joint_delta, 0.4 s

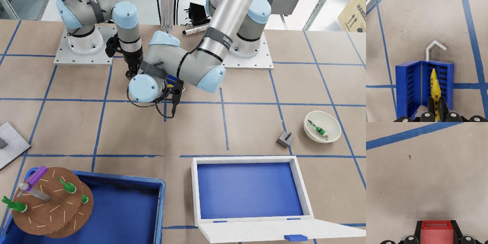R joints 116 -98 149 -142 -90 131, 202 -124 20, 0 0 -100, -97 26 0, 39. L joints -120 -118 -95 -97 79 -102, 284 -8 74, -64 17 -75, 72 -19 -67, 10. Camera 878 10 813, -50 6 -86, 2 100 6

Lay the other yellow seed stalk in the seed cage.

R500500500500500500461 L496501482513498498490
